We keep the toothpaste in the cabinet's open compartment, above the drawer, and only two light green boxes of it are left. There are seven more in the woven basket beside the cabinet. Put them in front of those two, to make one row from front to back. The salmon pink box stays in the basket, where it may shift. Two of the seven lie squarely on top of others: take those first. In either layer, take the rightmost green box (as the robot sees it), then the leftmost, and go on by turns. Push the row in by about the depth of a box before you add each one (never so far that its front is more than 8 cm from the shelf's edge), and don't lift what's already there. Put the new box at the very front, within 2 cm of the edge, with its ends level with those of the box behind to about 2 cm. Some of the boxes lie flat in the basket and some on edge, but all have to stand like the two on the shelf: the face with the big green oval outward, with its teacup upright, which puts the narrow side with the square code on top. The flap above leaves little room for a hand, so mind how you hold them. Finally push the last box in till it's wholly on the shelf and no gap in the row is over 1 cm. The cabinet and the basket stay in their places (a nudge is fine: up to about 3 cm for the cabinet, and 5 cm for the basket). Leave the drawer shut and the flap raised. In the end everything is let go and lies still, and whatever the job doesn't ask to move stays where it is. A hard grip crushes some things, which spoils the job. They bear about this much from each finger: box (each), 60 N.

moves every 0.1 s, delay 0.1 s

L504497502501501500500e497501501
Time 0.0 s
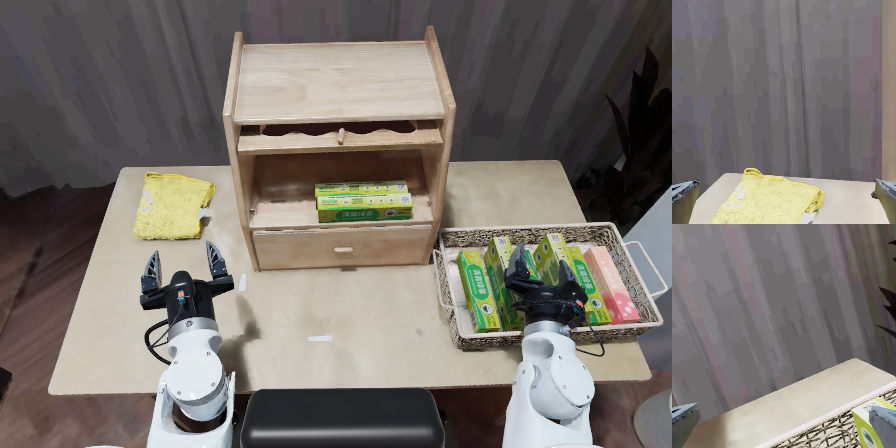C556 R595684363520506598593531479082e556679224 L431672358471506596596507529082e446678218

L516490508503505499500e489502506
L532480515507511498500e478504512
L547473518509516497500e468504518
L558471517509520497500e460502523
L567471513509524498500e454499529
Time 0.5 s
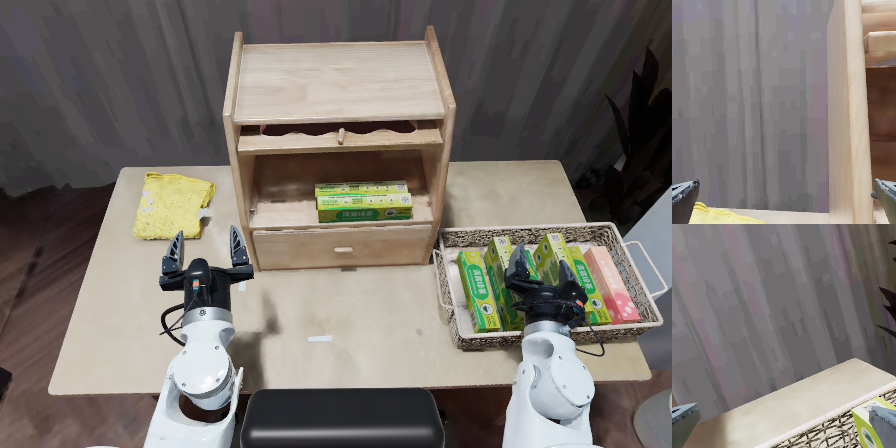C556 R595684363520506598593531479082e556679224 L446663364489497599599501511082e436678224

L570476506508526498500e448493533
L568486498505526499500e445486536
L561498492501525501500e445479537
L549510487497523502500e447472536
L534521485494519504500e449464533
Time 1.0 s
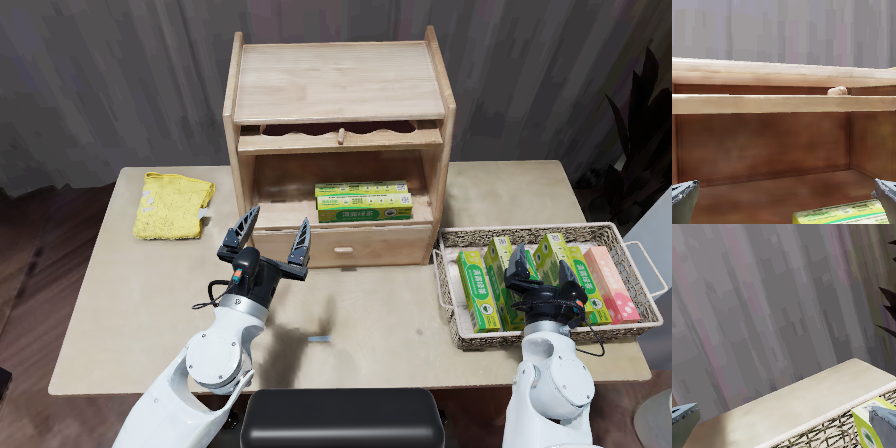C556 R595684363520506598593531479082e556679224 L479656364533489594594498466082e410671240

L517530486492515506500e453458529
L501535488491511506500e459455524
L485536491490506507500e465454518
L474535493489502508500e472455512
L468529496490499507500e478459507
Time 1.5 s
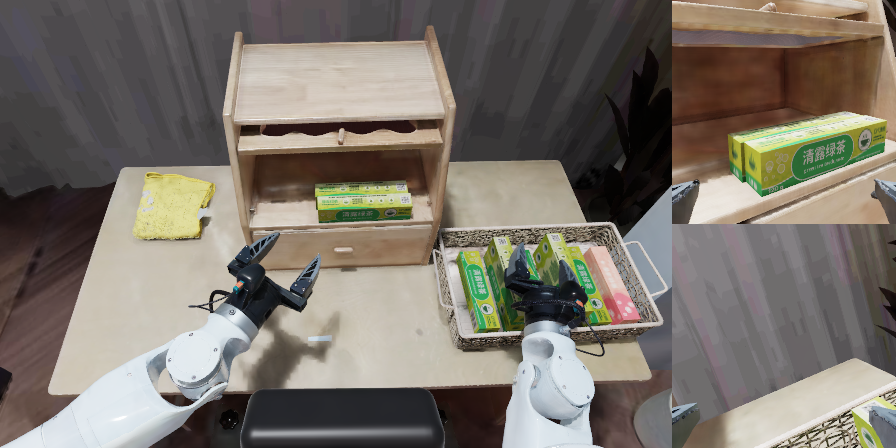C556 R595684363520506598593531479082e556679224 L482672357552508585585499448082e388650253

L468523498492498505500e484466504
L473516499495497504500e490475501
L483510500497498503500e494485500
L493504500e498494500
L498501500
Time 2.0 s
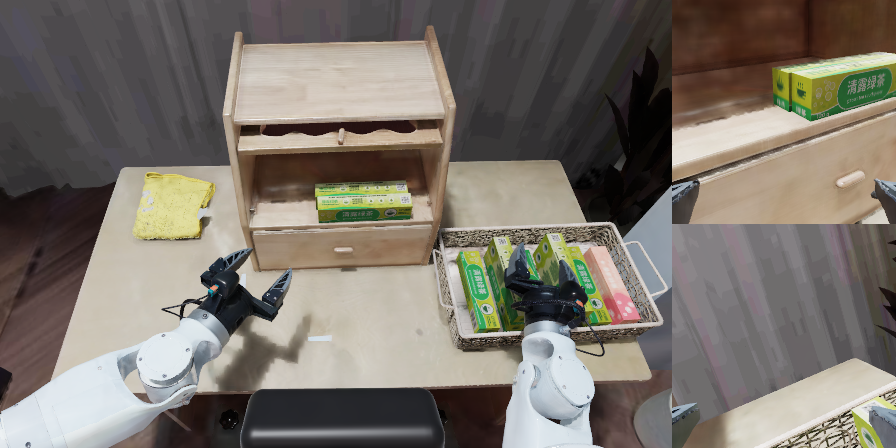C556 R595684363520506598593531479082e556679224 L470680356549521585587500450082e381637255

hold
hold
hold
R500500500500499499463 L503500502500498500487
R501500501499499498463 L507500503500497500487
R504502503498496491477 L526499508500492499492
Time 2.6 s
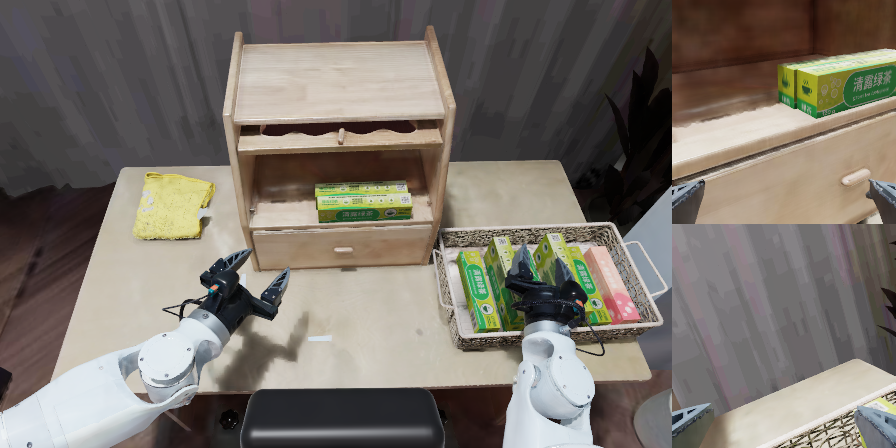C556 R595684363519505598593530480059e558679225 L470681357547521586588500452074e384640256

R505503505497492485500 L540500513500486499500
R509504508495486475500 L554498514501484498500
R512505511494481467500 L556499517500482499500
R514506512494476461500 L558501518500481500500
R514507511493473458500 L558501518500480500500
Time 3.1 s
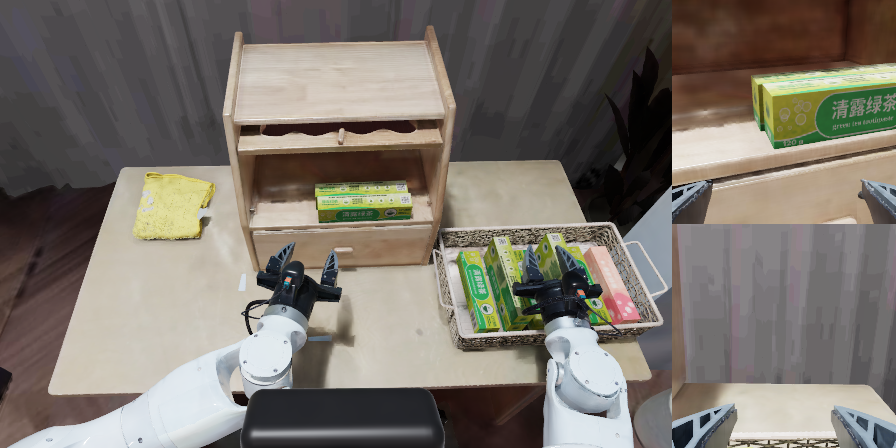C556 R598685367498508600599488503045e576674227 L492681365520520596598500480070e408667266

R515507509492471458500 L553504516499482500500
R514506509493470459500 L547504515500484501500
R514504508495471461500 L529504512500490501500
R512504507496472462500 L516503509499495501500
R511503506498474465500 L502502515e516500500
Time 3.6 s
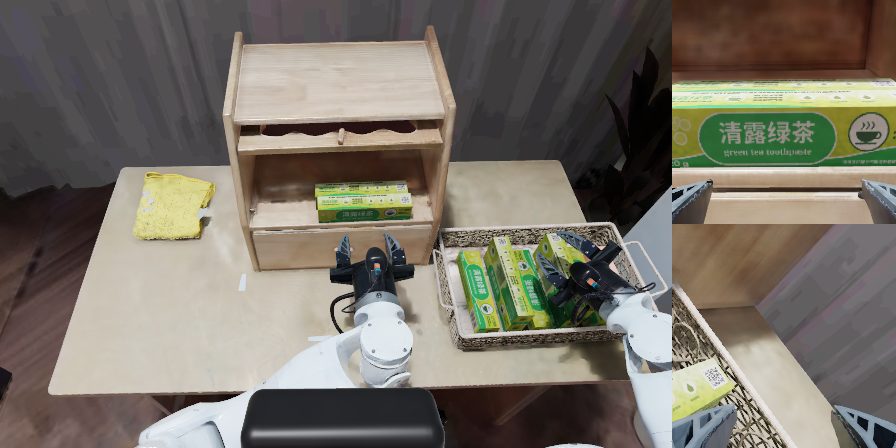C556 R603688371462534586551431551045e604656238 L514682371494521598600500506070e446678276

R511502506499475469500 L501499521e511499502
R511503505497476471500 L496502527
R511502506496476471500 L498500532
R511501508496476470500 L497499533
R511501509496476468500 L497500532
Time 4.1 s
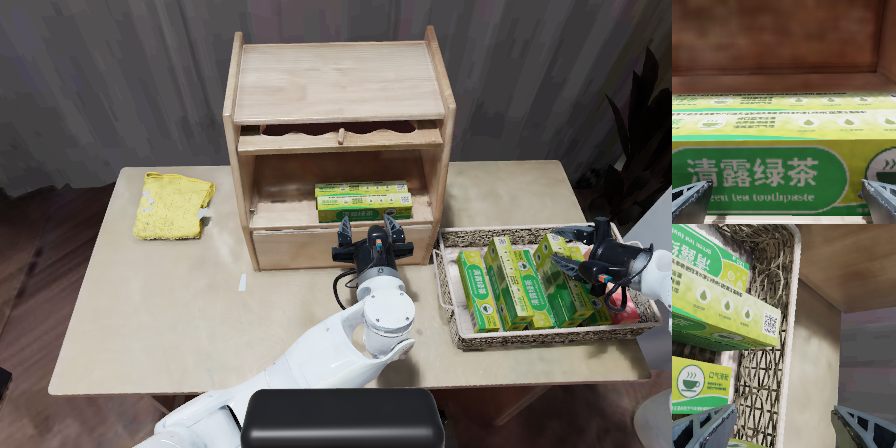C556 R608691372454564562480425563045e613642255 L514682384493521598600500507070e451676280

R511500510498474467500 L497500527
R510500510499473467500 L498499522
R510502508499474469500e510454524 L500499512
R514504502498473469500 L500499505
R521507495496472469500e506446519 L501500489
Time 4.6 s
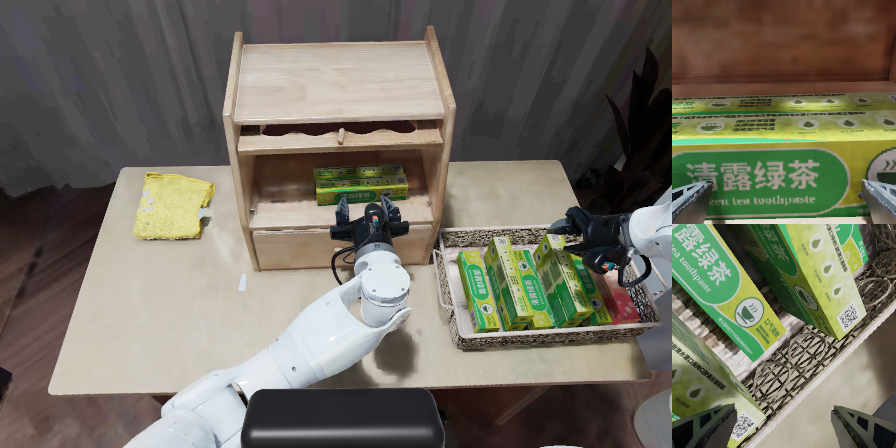C556 R611693376473586542421455541045e614633269 L513682394493521598600501508070e453674285

R524508491495470469500e502450519 L502500477
R529509484491471471500e498450521 L501500457500502500500
R531509480488473474500e495452523 L498499443501503500500
R532507477486477479500e491455525 L478497444500511499500
R531504476485480483500e488460526 L460495452500519499500
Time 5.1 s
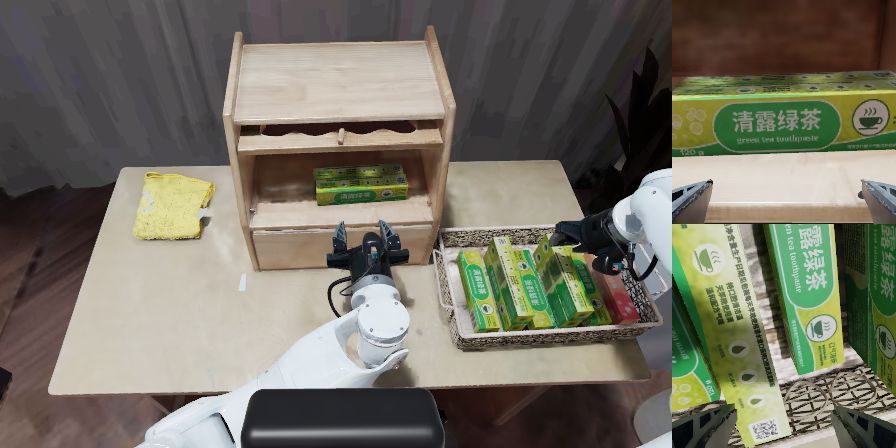C556 R615697374489595528402486510045e614616278 L511682376497521598600501503070e443676276

R529501480487487488500e488470521 L441490466501523499500
R522498487491493492500 L438488475500525498500
R512499494496497496500 L433486481501524500500
R505500497 L436488481501524500500
R503500499e496491505 L452492486501517501500
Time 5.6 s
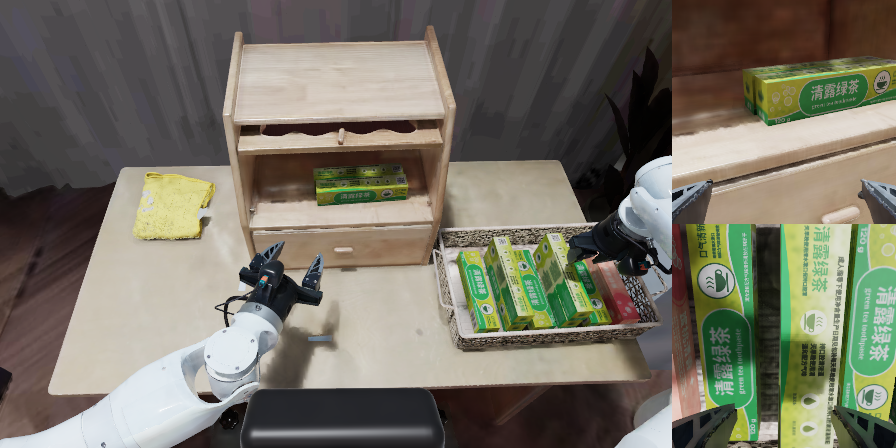C556 R623699367499599512400500494045e610606286 L480679361539521590592499461070e394657259

R502499500e495489506 L468495492501510501500
R504498500 L487499495500505500500
R502499500 L493501500
hold
R502501498
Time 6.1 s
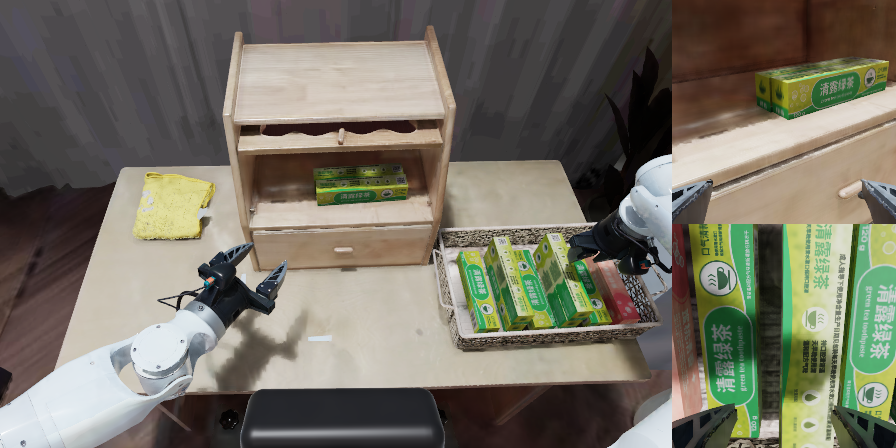C556 R623698367499599512400500494045e609604287 L469677358550520584586500449070e381637254

R501501499
hold
hold
hold
hold
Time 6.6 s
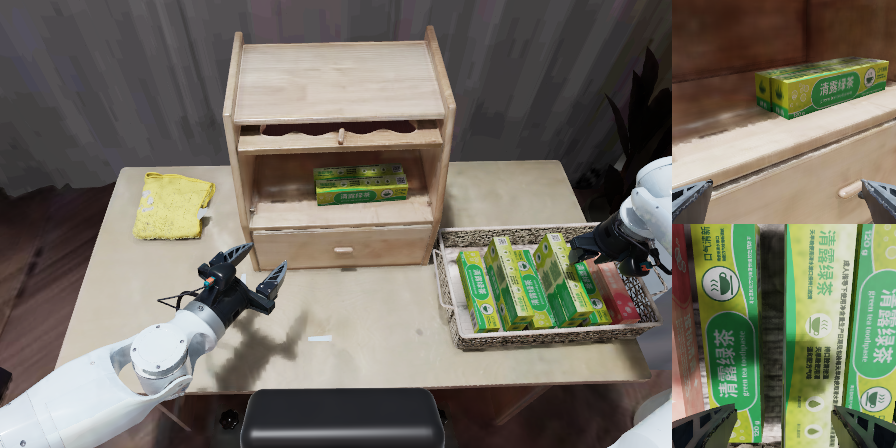C556 R624699367499599512400500494045e609604287 L469677358550520584586500449070e381636254

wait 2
R498501499
R495501499
R492502498
R492502498e497492503
R494504498e495491505
R498506497
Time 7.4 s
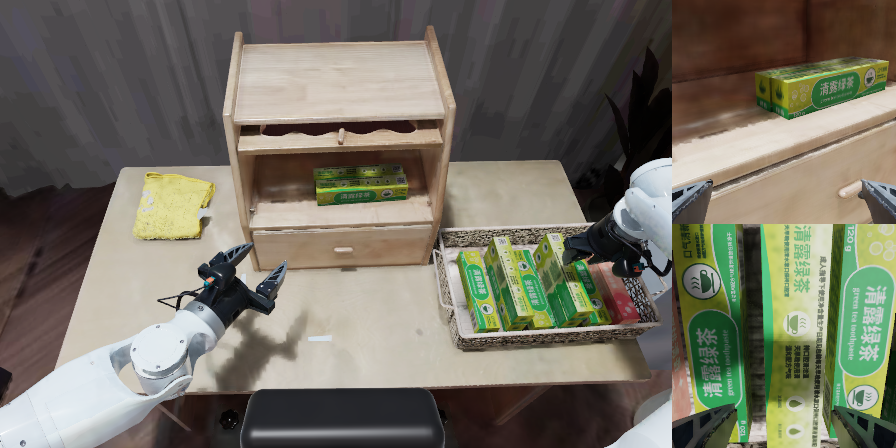C556 R621699367499599512400499494045e609602287 L469677358550520584586500449070e381636254

R497507497
R496508498
R496509498499499500500e494496507
R497506498e493493508
R501504498
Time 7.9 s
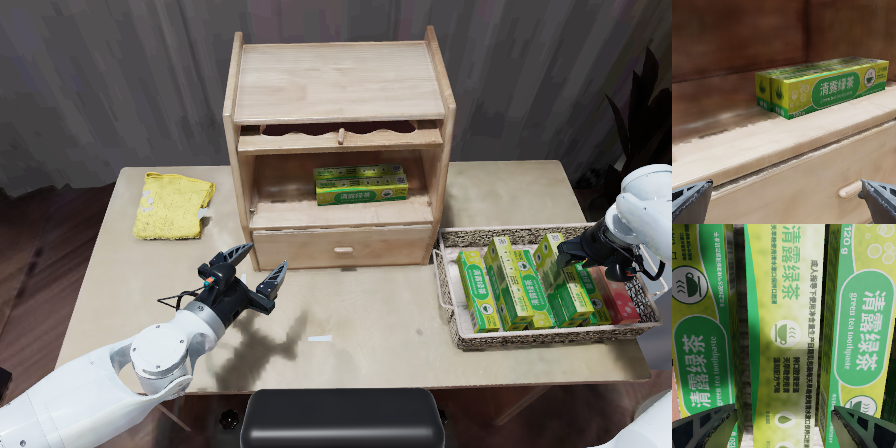C556 R619703366499599512400500494045e607601289 L469677358550520584586500449070e381636254

R501506499
R500508499
R499509498
R499508499e493497508
R500508499e492496510
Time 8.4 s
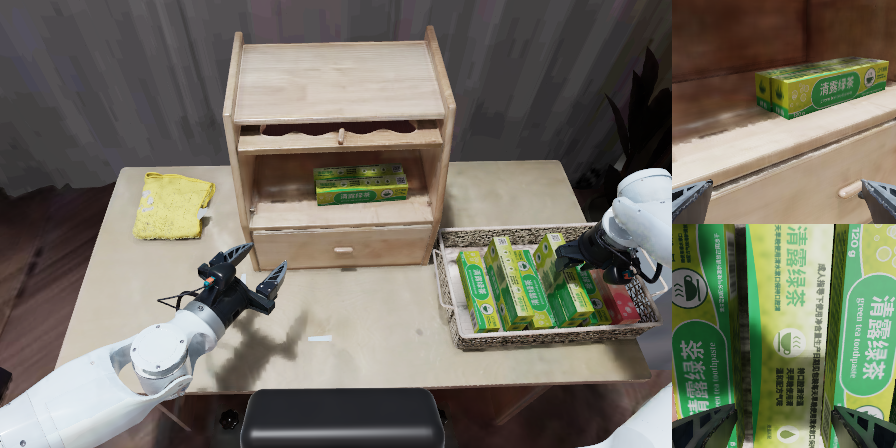C556 R619705366499599512400500493045e606601291 L469677358550520584586500449070e381636254

R503507498
R501508498
R499509498
R500508499
R500505500500500500472
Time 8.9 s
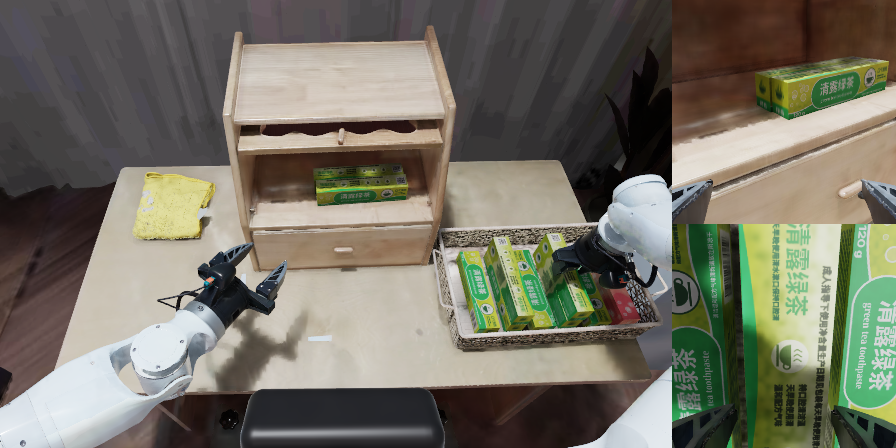C556 R620709366500599512400500493045e604601293 L469677358550520584586500449070e381636254

R499503499500500500472e495497506
R499502499499500500485e495497505
R500502498499499500491
R500502498499500500491
R500502498500500500491
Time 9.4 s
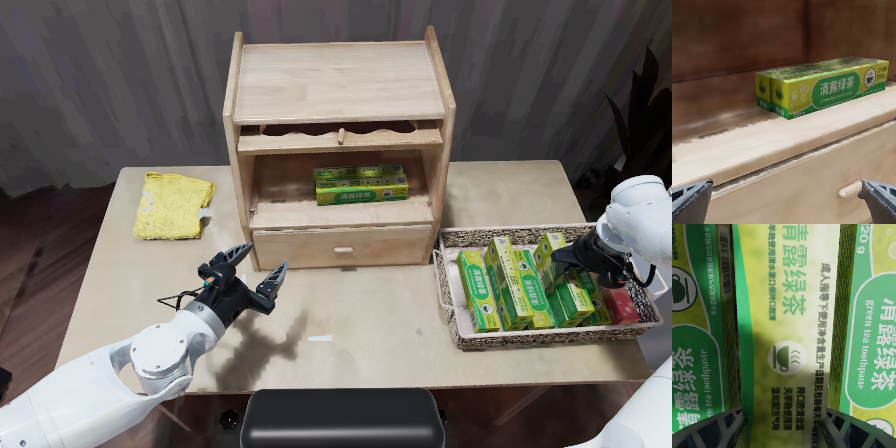C556 R619709367500599512400500493027e603600295 L469677358550520584586500449070e381636254

R500501498
R500501498
R500501498
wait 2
R501495499
R501490499
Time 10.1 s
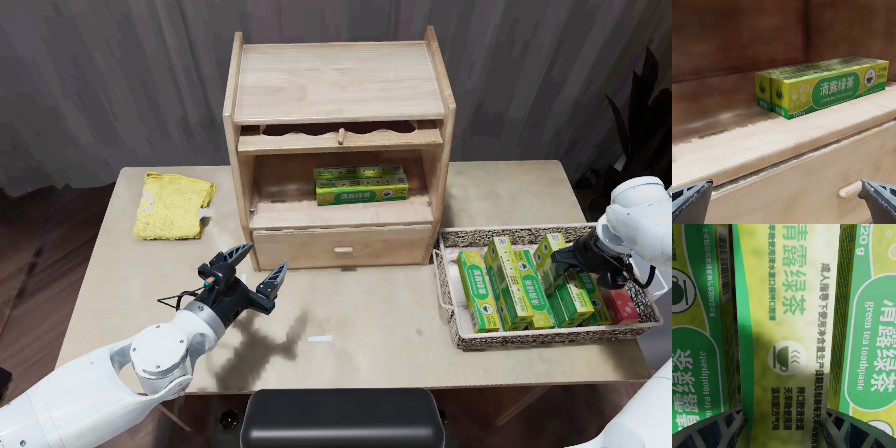C556 R619710366499599512400500493027e603600294 L469677358550520584586500449070e381636254

R500470498
R498452499
R490440500502504502490e503463478
R481437497502508503490e501460476
R466438496502514503490
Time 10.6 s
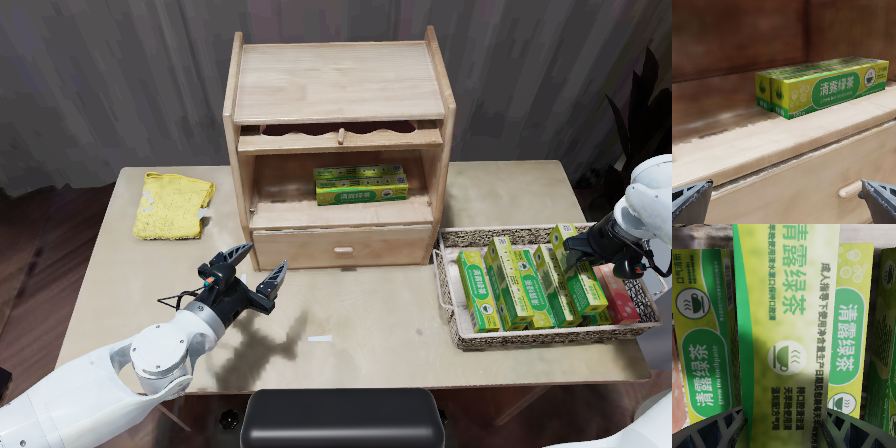C556 R617692362498599510400498498027e605589287 L469677358550520584586500449070e381636254

R451441497502520505490
R435458499503524507490
R427472501504529507490e459447501
R419486497503534508490e455452504
R416492495503537507490e458463504
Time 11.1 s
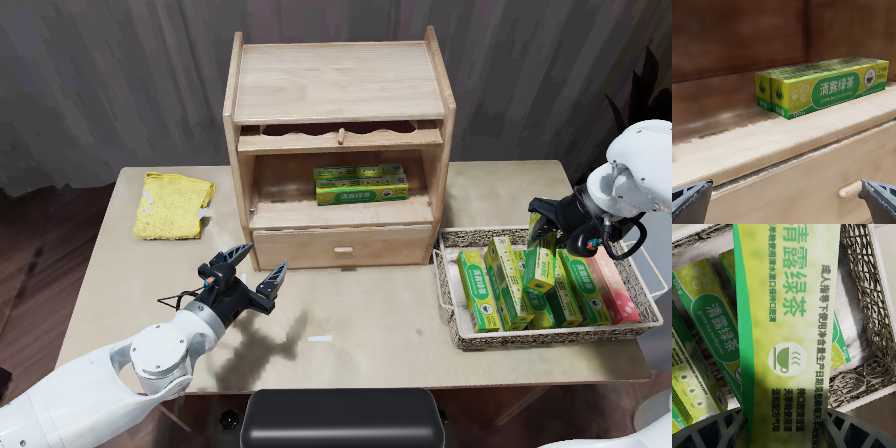C556 R589673362491598517408485537027e597570281 L469677358550520584586500449070e381636254

R414497495504537507490e465474505
R414498498505533506490
R417498504506530505490
R418499508508529505490
R420500510508527503490e469509532
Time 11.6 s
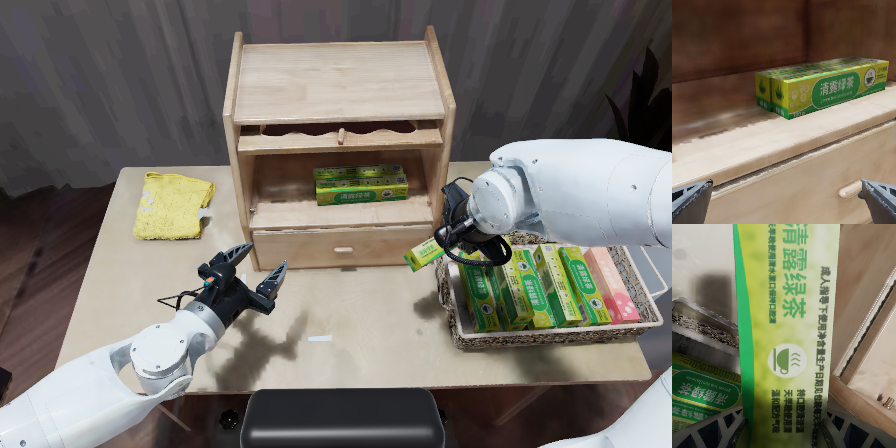C556 R548671364495594533454469583027e579560287 L469677358550520584586500449070e381636254

R423500510507526502490e467518538
R433499512507521503490
R445499512506516502490
R465499510503510501490
R477499508502505501490
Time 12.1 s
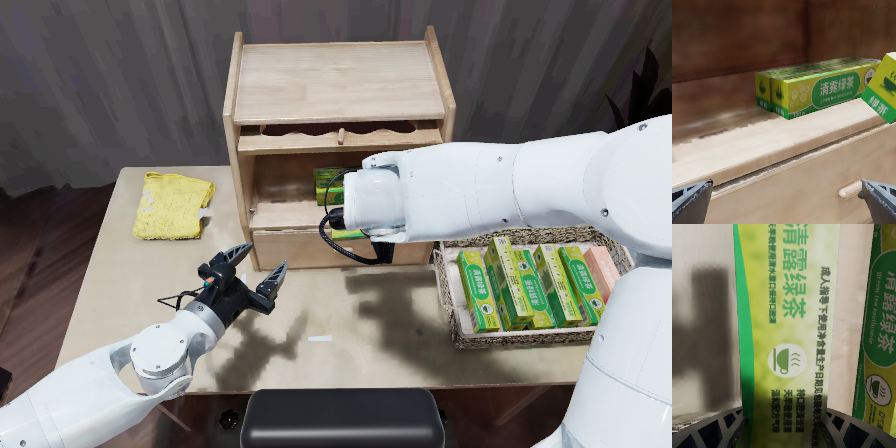C556 R518671369508590543492458590027e563566302 L469677358550520584586500449070e381636254

R491498506502503501490e479493498
R495499502e480488494
R501495504
R500496502
R498497501
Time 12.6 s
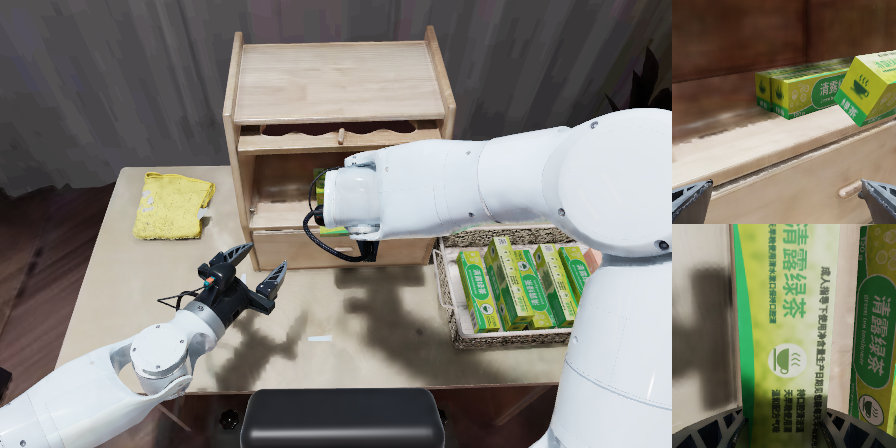C556 R515672370509589544495457590027e556565303 L469677358550520584586500449070e381636254

R498497501
R498498501
R499498501
hold
hold
hold
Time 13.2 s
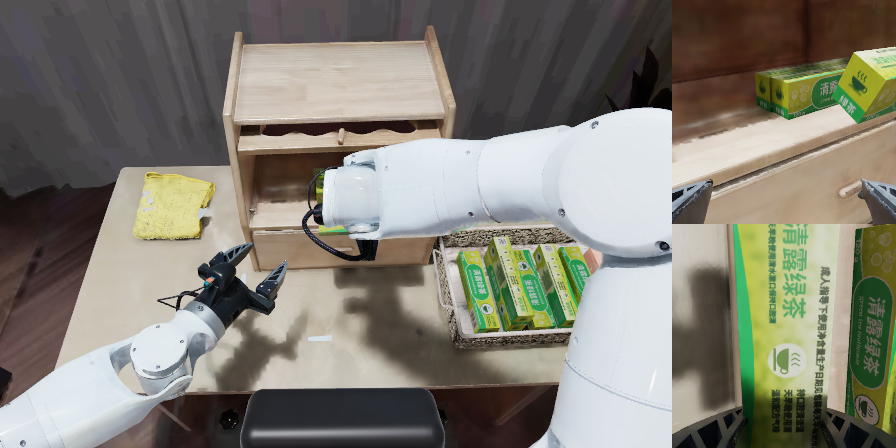C556 R514671371509589544495456590027e556565303 L469677358550520584586500449070e381636254

hold
R500500503
R499501505
R499504512
R499507518499500499490e484504505
R500510521e482507507
R500511522499501499490
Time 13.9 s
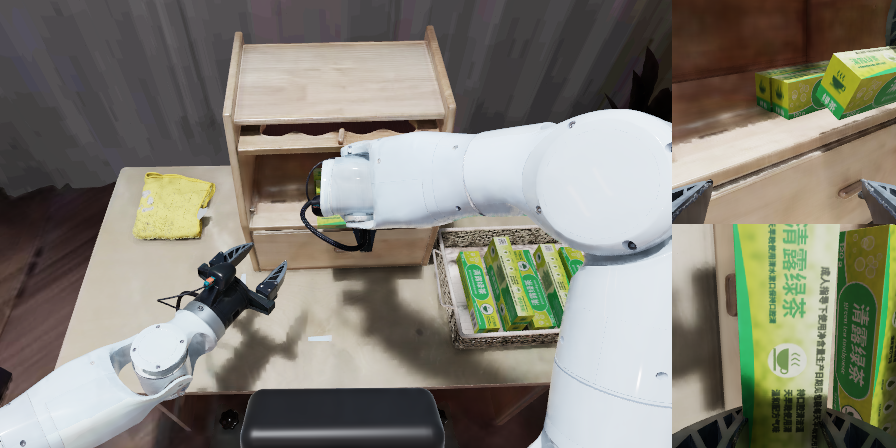C556 R513672376509589544495456590027e552567304 L469677358550520584586500449070e381636254

R501515519
R500516518
R500514511
R500509506
R500505502
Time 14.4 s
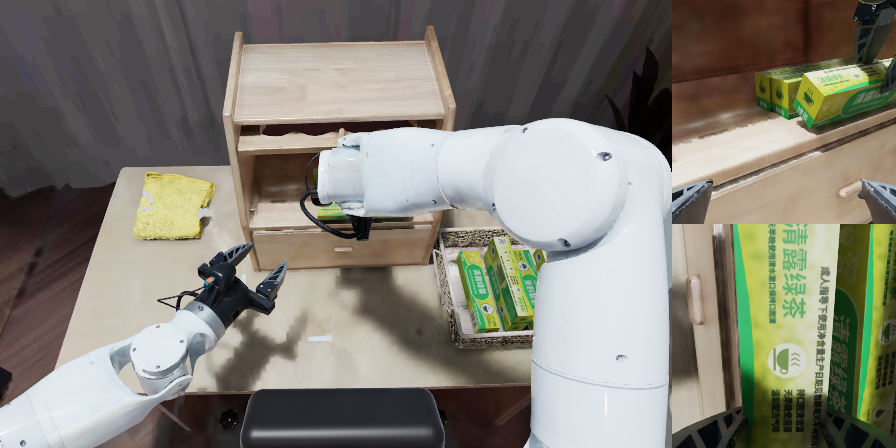C556 R513678384510590543496457590027e548572309 L469677358550520584586500449070e381636254

R501503500
R501502500
hold
hold
R501502499
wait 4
R500500501499500500519
R500500503499500500519
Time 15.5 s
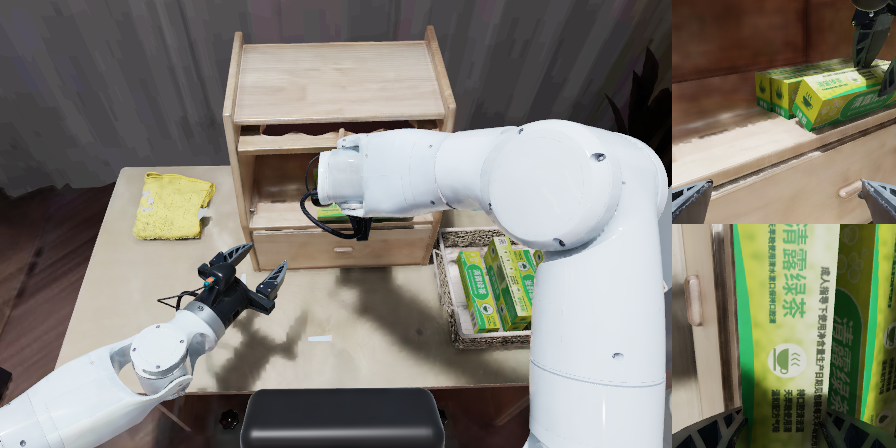C556 R513679385510590543496458591030e547573309 L469677358550520584586500449070e381636254

R500500504500500500513
R500501502
R500493499
R500485496
R500475489
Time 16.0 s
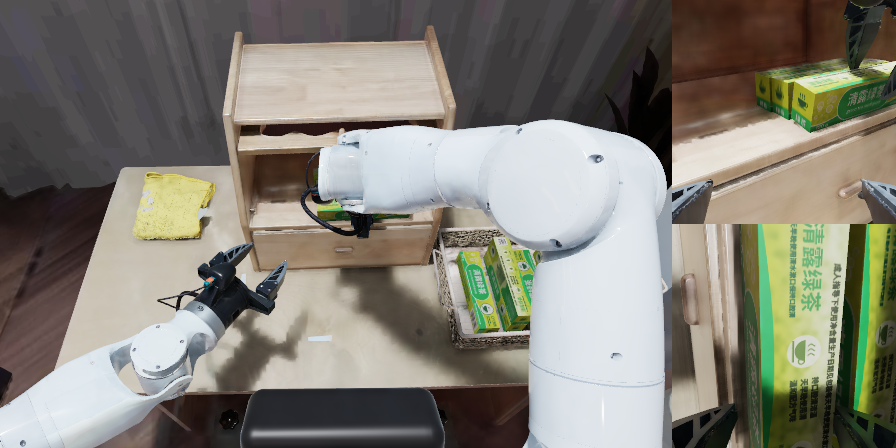C556 R513677385510590542495458591045e548572308 L469677358550520584586500449070e381636254

R501469481
R505471476499498501500 L502500501
R509475474499495501500 L503501501
R523485476497487500500 L516501505500494500500
R535494478494479499500 L529503509500489500500
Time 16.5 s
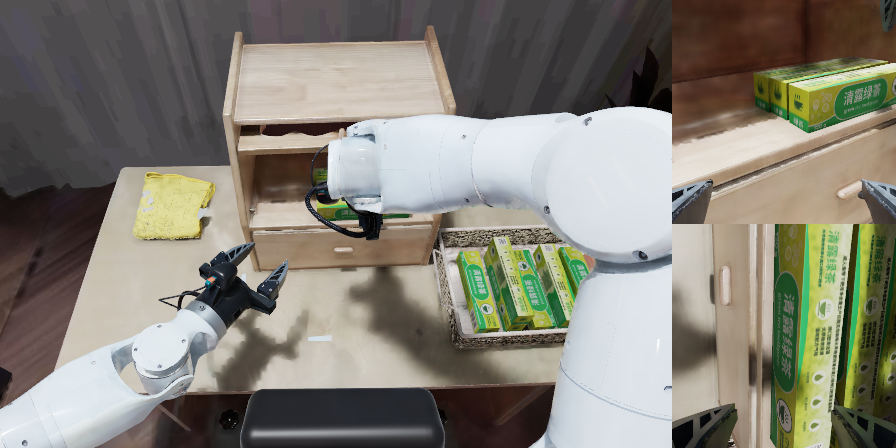C556 R516665375506591542489459591045e555562299 L470678359548521585587501451070e384640255

R554499478491473497500 L548501511500486498500
R563499478490467497500 L554502515500483499500
R569503482491465495500e555504477 L559503515500482499500
R570508486491465494500e550513484 L558505516500481499500
R568524492492465494500 L556506515500482499500
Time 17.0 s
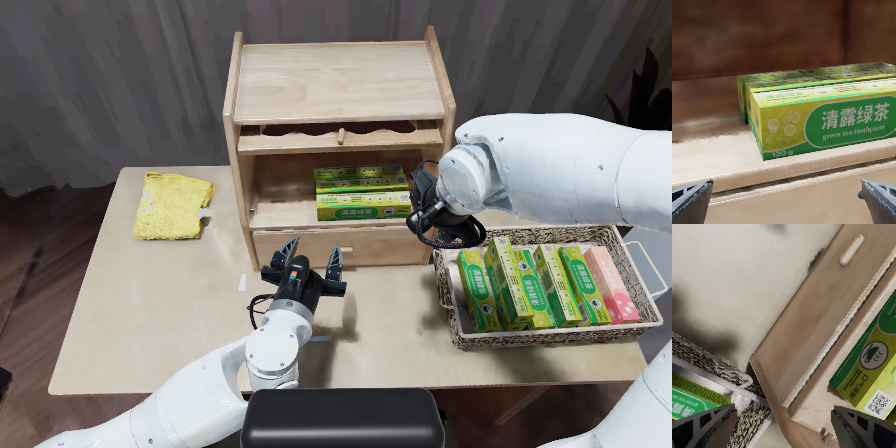C556 R543666365492596526434475571045e576559288 L494679366520520596598500480070e411670265

R570536500494465492500 L553507515499483500500
R569547498493466491500 L538506511499487501500
R568549499494466490500 L525504507500492501500
R558549500496471492500e528543511 L510503504500496501500
R549548500498475493500e524542509 L505501502
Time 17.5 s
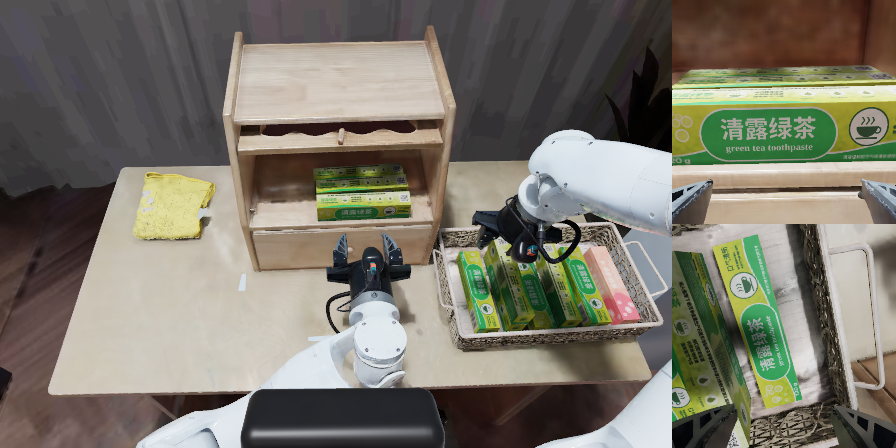C556 R577685364496599511401495514045e591573292 L513682371497521598600499503070e445679273

R531536499499485496500
R517525499499493498500
R507511501500497499500
R504504501 Le504502494
R502500502e495496503 Le504502494
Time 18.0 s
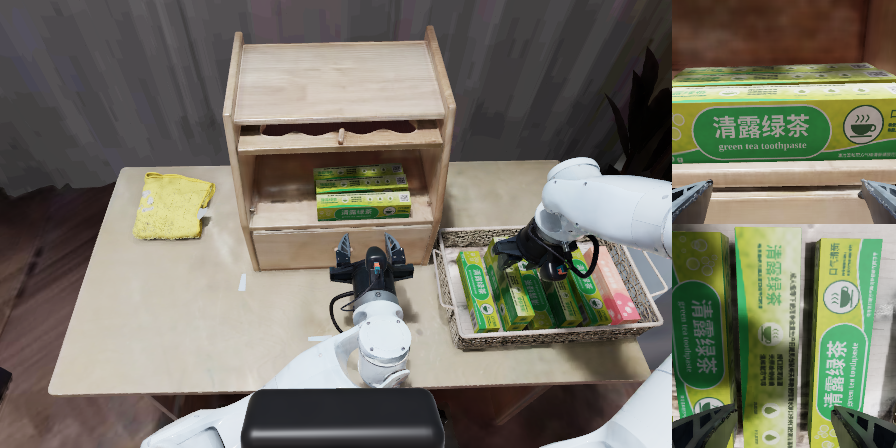C556 R588699363499600508400500493045e597584295 L514682372497520598600500503070e447679273

R502500502e495496503 L499502499
R502499501
R501498502
hold
hold
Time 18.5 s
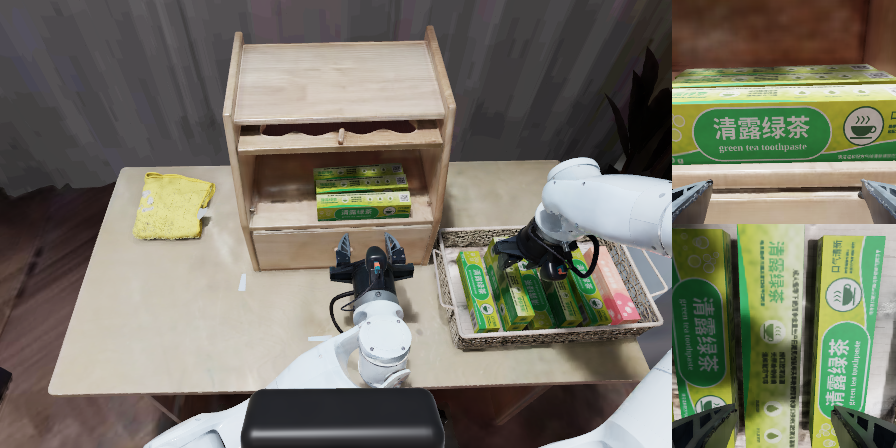C556 R588699363500600509400500493045e596584295 L514682372497521598600500504070e447680272

hold
hold
hold
R501503501
R503505501
R504508500
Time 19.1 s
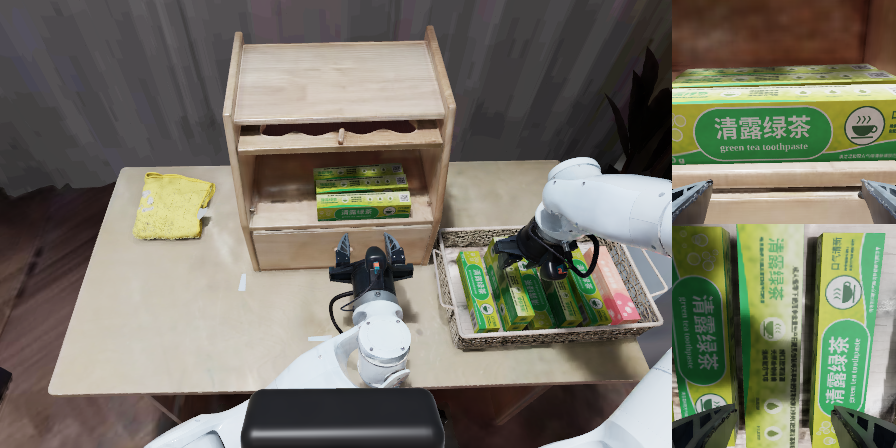C556 R589699364500600509400500494045e595584296 L514682372497521598600500504070e447680272

R504508500
R503506500
R502506500e494500506
R501508500e493500507
R503509499
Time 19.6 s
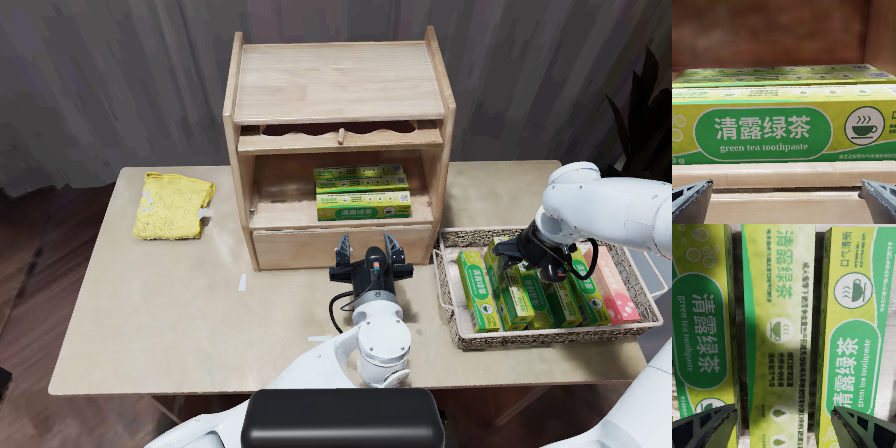C556 R589702364499600509400500494045e595585297 L514682372497521598600500504070e447680272

R503509499
R502506499
R501506499
R500507500
R500509499
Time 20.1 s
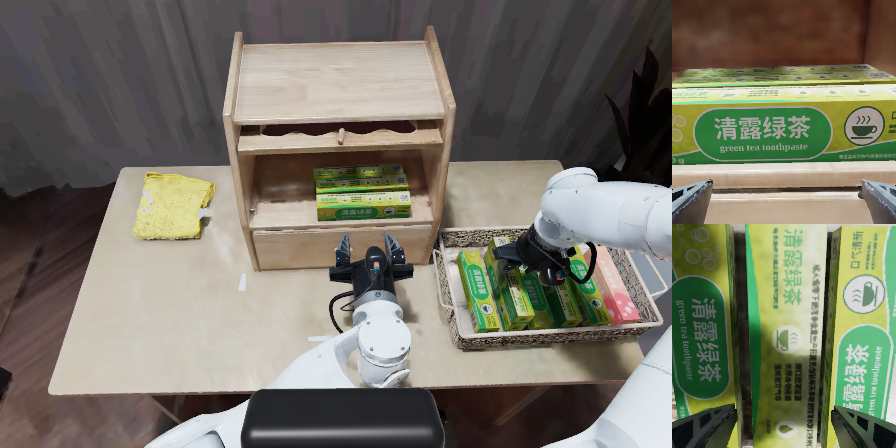C556 R590705364500600509400500494045e594586299 L514682372497521598600500504070e447680272

R500509500
R500509500
R500508500
R500508499
R500509499
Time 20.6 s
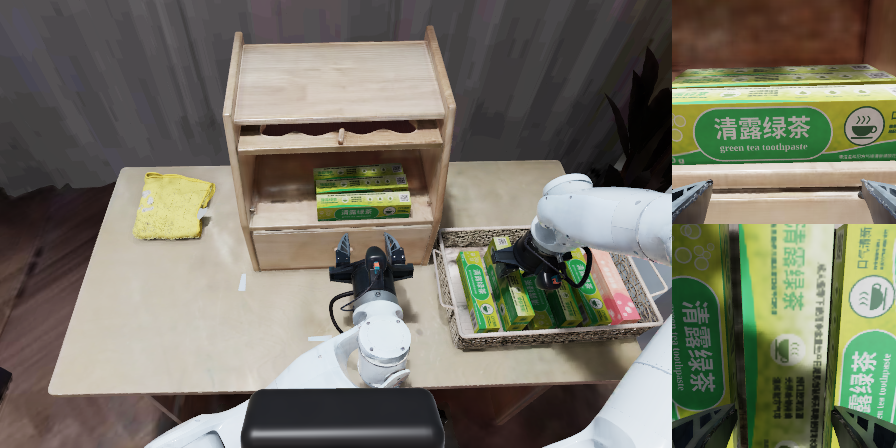C556 R590709364500600509400500494045e593589300 L514682372497521598600500504070e447680272

R500506499500499500472e495502505
R500504499500499500472e496500504
R502502499499500499484
R502501500499500500491
R502501499500500500491
